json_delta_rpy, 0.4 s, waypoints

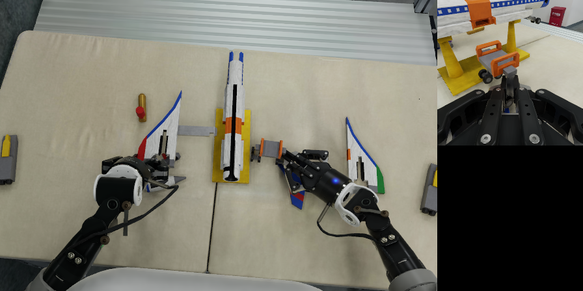R 477 -155 48, 61 74 -28, 77 -64 -1, 12. L 418 163 106, 59 -1 -81, 2 100 1, 39. Camera 98 -28 962, 39 3 -92, 8 -100 0

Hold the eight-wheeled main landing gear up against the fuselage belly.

{"right": {"position": {"x": -3.8, "y": 12.2, "z": 2.2}, "rotation": {"roll": -0.8, "pitch": -0.1, "yaw": 3.0}, "grip": 0.00}, "left": {"position": {"x": 0.8, "y": -3.4, "z": 1.2}, "rotation": {"roll": 0.0, "pitch": 0.1, "yaw": 0.5}, "grip": 0.00}}
